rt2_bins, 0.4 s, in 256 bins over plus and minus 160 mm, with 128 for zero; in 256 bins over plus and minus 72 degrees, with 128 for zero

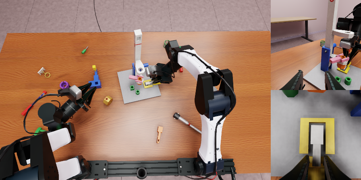R 416 -79 37, -11 52 -85, 98 20 -1, 18. L 320 206 190, 75 -66 -1, -66 -75 1, 27. Camera 58 35 795, 37 -1 -93, -2 -100 1

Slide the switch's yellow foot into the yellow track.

0 124 140 127 128 129 129 255 128 128 128 128 128 128 181
